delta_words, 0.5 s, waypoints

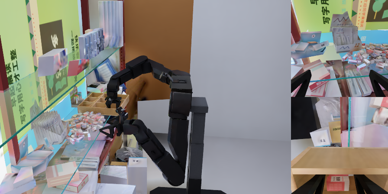R -220 783 1878, -2 100 -6, -99 -1 16, 48. L -207 664 1383, -97 9 24, 24 0 97, 99. Base. Camera 806, 0 34 94, 100 0 0

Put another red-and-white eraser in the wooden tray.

R right 4 up 21 near 1 tipright 2 close 1 L right 0 tipaway 0 B500500500
